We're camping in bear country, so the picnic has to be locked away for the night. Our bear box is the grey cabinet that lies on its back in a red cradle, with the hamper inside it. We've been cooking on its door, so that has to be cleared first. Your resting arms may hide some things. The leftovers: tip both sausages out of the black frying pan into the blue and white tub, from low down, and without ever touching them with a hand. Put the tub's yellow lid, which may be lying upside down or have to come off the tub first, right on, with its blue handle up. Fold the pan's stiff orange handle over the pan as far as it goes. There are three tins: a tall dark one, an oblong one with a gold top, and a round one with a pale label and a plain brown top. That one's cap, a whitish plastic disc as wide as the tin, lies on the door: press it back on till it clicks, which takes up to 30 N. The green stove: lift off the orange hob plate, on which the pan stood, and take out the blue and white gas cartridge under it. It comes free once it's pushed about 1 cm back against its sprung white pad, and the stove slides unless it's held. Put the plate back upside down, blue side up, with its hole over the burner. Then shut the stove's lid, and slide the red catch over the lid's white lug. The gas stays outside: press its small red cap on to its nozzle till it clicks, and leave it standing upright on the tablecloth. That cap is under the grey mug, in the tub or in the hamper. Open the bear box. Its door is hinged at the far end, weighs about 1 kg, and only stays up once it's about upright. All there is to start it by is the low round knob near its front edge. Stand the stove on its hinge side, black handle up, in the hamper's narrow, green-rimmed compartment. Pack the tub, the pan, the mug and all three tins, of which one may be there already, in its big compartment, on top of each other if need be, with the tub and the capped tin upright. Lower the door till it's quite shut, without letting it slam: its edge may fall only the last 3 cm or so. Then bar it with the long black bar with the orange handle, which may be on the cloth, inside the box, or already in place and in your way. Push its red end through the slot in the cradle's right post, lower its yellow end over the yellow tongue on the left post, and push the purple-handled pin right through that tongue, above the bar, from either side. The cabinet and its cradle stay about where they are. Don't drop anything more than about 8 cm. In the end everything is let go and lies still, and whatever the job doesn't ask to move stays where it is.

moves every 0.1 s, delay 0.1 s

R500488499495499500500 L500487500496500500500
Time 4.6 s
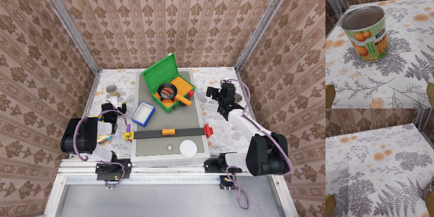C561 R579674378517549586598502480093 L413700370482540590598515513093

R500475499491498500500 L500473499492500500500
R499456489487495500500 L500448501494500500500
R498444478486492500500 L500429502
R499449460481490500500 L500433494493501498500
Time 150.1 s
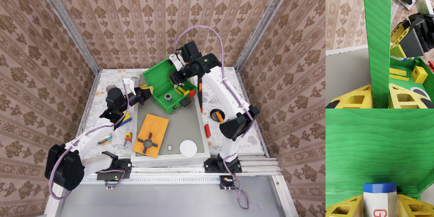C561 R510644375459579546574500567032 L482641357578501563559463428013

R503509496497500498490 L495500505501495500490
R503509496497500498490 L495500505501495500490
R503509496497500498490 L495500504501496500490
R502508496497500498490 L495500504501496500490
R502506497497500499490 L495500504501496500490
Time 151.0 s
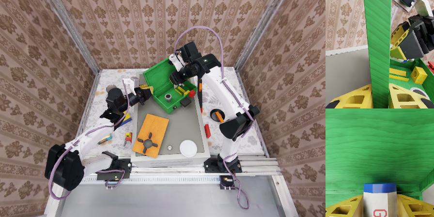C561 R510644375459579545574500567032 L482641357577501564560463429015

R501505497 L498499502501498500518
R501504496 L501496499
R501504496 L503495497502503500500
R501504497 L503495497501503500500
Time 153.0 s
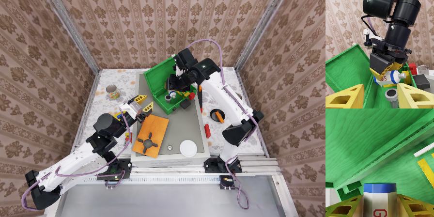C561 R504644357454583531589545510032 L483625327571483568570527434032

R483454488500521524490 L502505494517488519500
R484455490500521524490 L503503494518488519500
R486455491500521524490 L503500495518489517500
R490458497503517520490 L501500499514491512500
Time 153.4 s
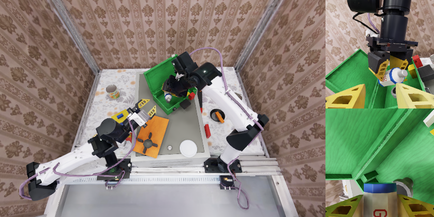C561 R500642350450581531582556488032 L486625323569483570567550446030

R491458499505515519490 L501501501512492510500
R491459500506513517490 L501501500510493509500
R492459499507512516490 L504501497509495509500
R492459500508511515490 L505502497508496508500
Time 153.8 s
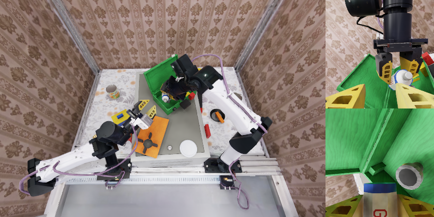C561 R498640347447579531574561473032 L485623322566479572565563459030

R494459501509511515490 L505503498506496508495
R495459501509510514490 L506504498506497507495
R495459502509509514490 L506504498505498507500
R496460504511507513490 L504504499503499505500
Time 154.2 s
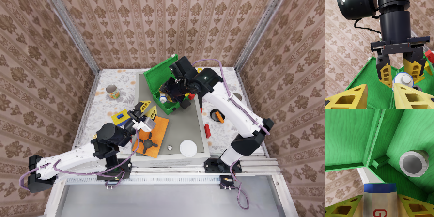C561 R496639344446578532569563464032 L486622321565478573562571466026

R497461506512506511490 L503505500501499504500
R498462507513504510490 L503505500
R498462508513504510490 L503505500
R499462508513503510490 L504505500
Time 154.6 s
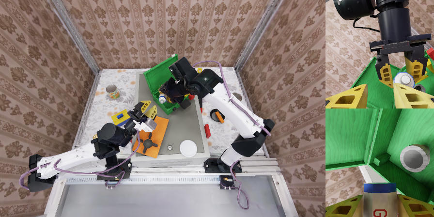C561 R496639343445577532567564461032 L486622321565478573560573469026

R499462508513503509490 L503505500
R499466507512502508490 L503504500
R497473506509502507490 L501503500
R496481506507501505490 L501502500
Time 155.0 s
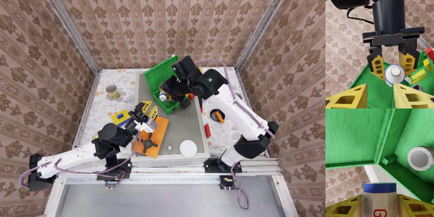C561 R496633344443572539563569464032 L487623321565479573560574468026

R496488505504500503490
R497494503
R498498501
R499503501
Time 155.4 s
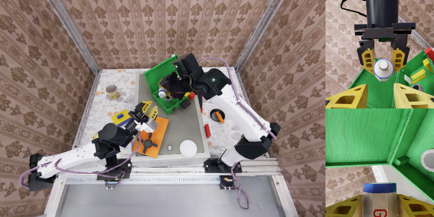C561 R495628345440568543560573468032 L487623321565479573560574468026

R499505500
R499505500
R499505500
R499505500
R500505500
R500505500
R499505500
R499505500
R500505500 L502500502501502499500
R499505500 L504499504502503498500
R500504500 L507497507504503498500
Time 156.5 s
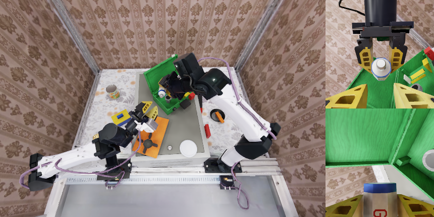C561 R495628345440567543559574468032 L488624321565480573559574468026

R500504500 L508492509505504496500
R500504500 L509487509507505495500
R500504500 L508484508507505494500
R500503500 L509483507508506494500
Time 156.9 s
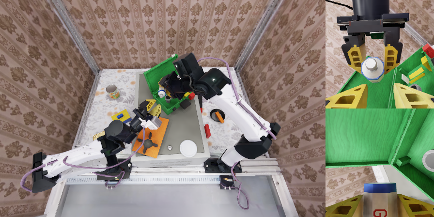C561 R495628345440567543559574468032 L491627325566481573557575468026

R500503500 L508480505508506494500
R501502500 L505480502508505494500
R501502500 L504480501507505494500
L503478501507504494500
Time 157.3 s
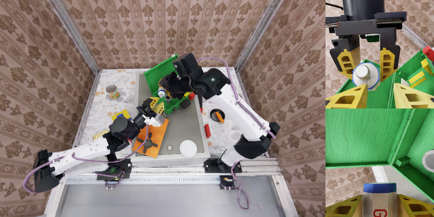C561 R495629346440568543560573468032 L494628328568479570557576468026

L503479504507503495500
L502480503506503495500
L503478502507503495500
L503475502507503495500
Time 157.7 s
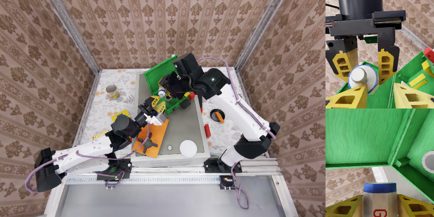C561 R495629346440568543560573468032 L495628330569478569556576468026

R500502498 L502475501507503495500
R499501497 L501475500506503495500
R498501496 L500474499506502495500
R497501496 L500474499506502495500
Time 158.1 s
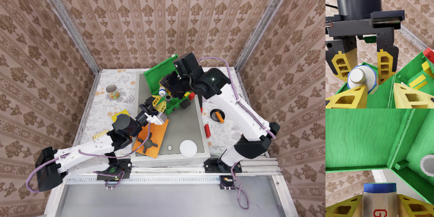C561 R496629347442568544560573467032 L496629331569477569556576468026

R497501496 L500474499506502495500
R498500496 L499474499506502495500
R497501495 L499474498506502495500
R496501494 L499475496506502495500
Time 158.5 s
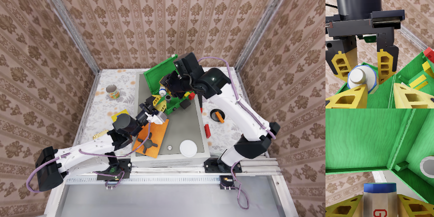C561 R496629347442568545560573467032 L496629332569478569556577469026

R497502493 L499476495505502495500
R497504492497498500490 L499478494505502495500
R497507492497498499490 L499481494505502496500
R497509492496498498490 L499483495505502496500
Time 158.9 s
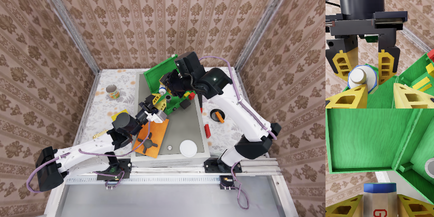C561 R496626348440565547558575469032 L496627332569476568557576469026

R497511492495498498490 L499485495504502496500
R496513493495498497490 L499487496503501497500
R496514493495498497490 L498488496503501497500
R496514493495498497490 L498489496503501497500
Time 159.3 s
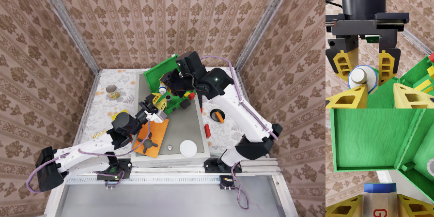C561 R496625348439564548557577470032 L497625332569475568557576470026

R496516493494498496490 L498490497503501497500
R496517493494498496490 L498491497503501497500
R496517493494498496490 L498492497502500497500
R497517493494498496490 L498492497502500497500
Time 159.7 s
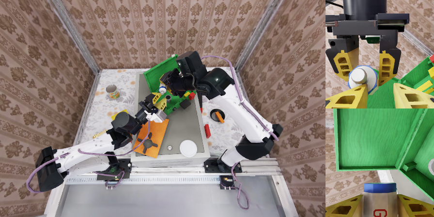C561 R496624348439563548556577470032 L497625332570474567557576470026

R497518493494498496490 L498493498502500498500
R497519493494498495490 L498494498
R498520493493498495490 L498495498
R498522493493499494490 L499497499
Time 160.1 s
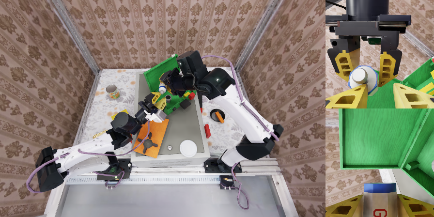C561 R496623347438562548555578471032 L496624332569473567558576471026

R498522493493499494490 L499497499
R498522494493499494490 L499497499
R498522494493499494490 L499497499
R498522494493499494490 L499498499
R498522493493498494490 L499498499
R498522493493498494490 L499498499
R498522494493499494490 L499498499
R499522494493499494490
R499523494493499493490
R499523494493499493490
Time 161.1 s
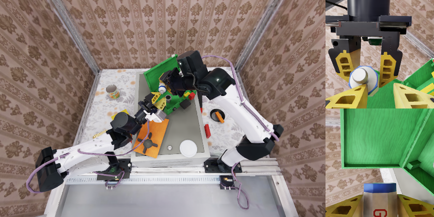C561 R496623347437561548555579471032 L496623331569472567558576471026

R499523494493499493490 L497501497
R499523494493499493490 L495502495
R500524494493499493490 L491505491
R502526496493500492490 L489510488
R503525499494501492490 L492522491496500504500
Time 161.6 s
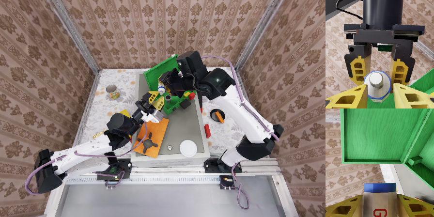C561 R494623345434561544554579471032 L494617328568465564562574474026

R508521505497503491490 L494538501492497508500
R509517508498504492490 L499551511489495512500
R507503508501504497490 L514571520484495519500
R505493506504503500490 L524583527481495523500
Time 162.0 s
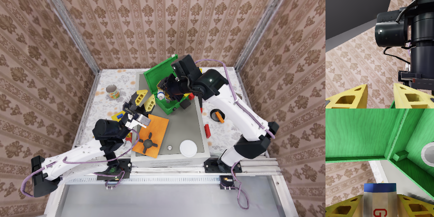C561 R494631344439570538561572467032 L485603320563446556573566481026

R503490505504502502490 L526586528480495525500
R502490504503502502490 L526587528480495525500
R501490502503501503490 L527588529480495525500
R501490502503501503490 L525585527480495525500
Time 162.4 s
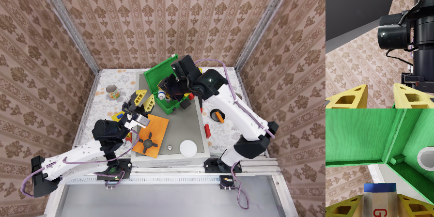C561 R495632344441570540562571466032 L485603320563446556573566481026

R500490501502501503490 L520574523482495522500
R500490501502500503490 L514559518485496519500
R500490500502500503490 L510545513488497515500
R499491500502500503490 L507530508492499511500
